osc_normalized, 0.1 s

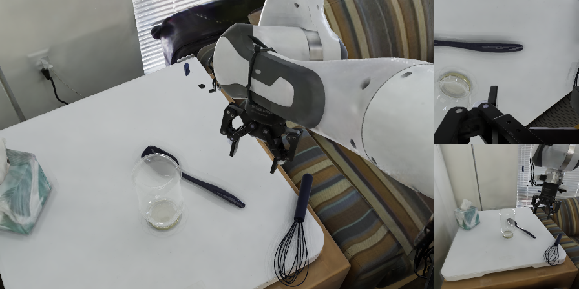R 570 18 147, 1 27 -96, -100 -2 -2, 79. Camera 381 515 929, 28 -52 -81, -88 -47 0

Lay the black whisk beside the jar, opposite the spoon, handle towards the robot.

[-0.116, -0.011, -0.053, -0.093, 0.002, 0.054, -0.47]
